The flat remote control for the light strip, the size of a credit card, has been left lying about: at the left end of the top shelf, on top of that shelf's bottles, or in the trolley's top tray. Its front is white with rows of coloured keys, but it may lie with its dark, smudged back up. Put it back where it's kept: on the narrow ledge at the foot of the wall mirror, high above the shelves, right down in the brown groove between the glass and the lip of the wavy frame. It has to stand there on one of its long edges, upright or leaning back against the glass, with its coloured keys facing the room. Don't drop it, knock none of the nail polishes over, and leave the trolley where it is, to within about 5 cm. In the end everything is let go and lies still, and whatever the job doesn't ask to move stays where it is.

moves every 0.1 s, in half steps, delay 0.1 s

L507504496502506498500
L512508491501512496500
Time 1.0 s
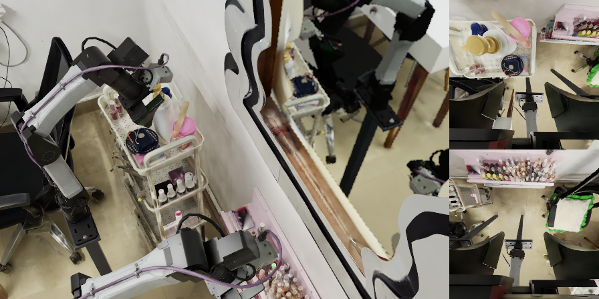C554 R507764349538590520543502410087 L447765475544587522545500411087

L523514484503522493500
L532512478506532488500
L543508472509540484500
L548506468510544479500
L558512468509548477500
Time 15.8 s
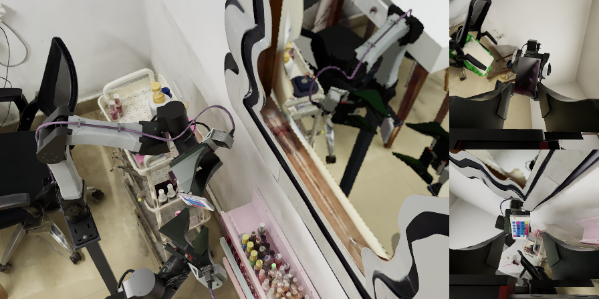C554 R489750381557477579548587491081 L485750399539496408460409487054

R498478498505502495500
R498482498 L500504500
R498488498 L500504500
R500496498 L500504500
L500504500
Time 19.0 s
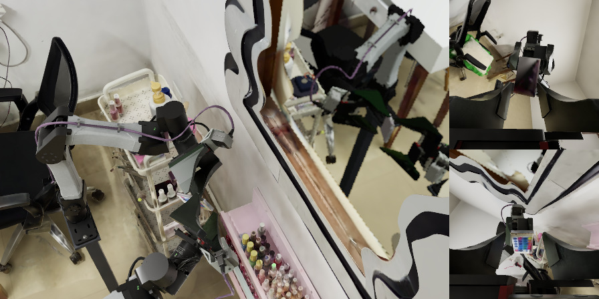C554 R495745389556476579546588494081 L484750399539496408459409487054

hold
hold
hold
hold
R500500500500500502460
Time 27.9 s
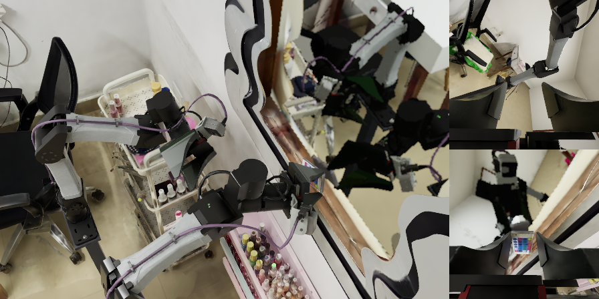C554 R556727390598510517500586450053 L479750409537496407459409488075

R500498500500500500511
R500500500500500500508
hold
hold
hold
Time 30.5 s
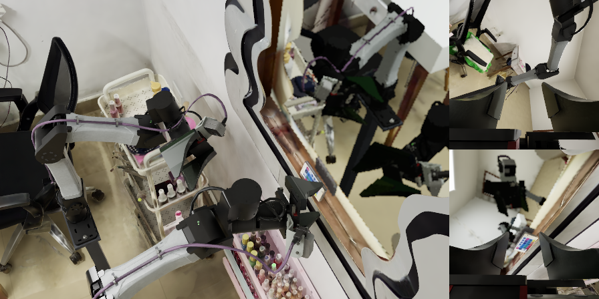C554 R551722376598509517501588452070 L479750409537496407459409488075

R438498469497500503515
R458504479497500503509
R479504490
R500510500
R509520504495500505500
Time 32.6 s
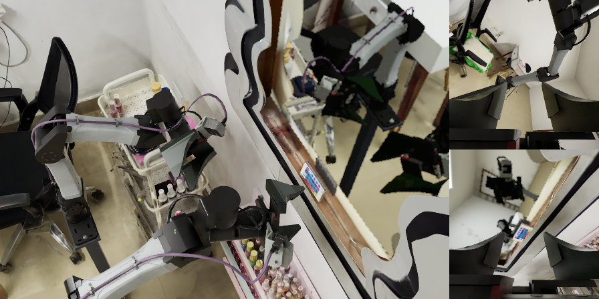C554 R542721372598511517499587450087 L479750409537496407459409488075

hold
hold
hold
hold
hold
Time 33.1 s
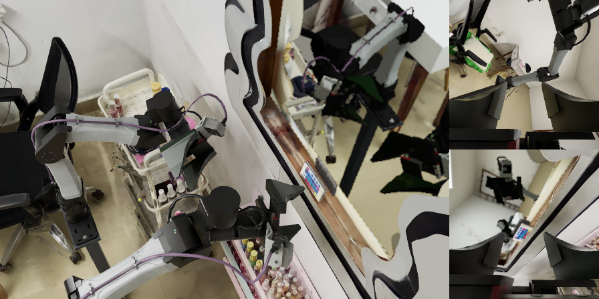C554 R542721372598511517499587450087 L479750409537496407459409488075

hold
hold
hold
hold
hold
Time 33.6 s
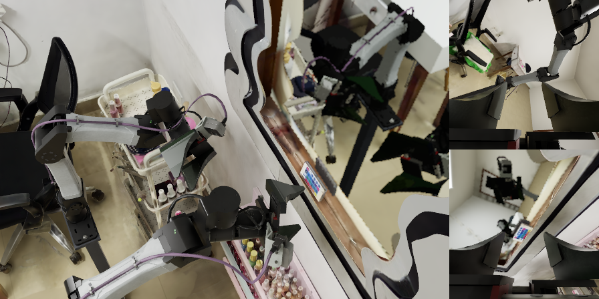C554 R542721372598511517499587450087 L479750409537496407459409488075

done
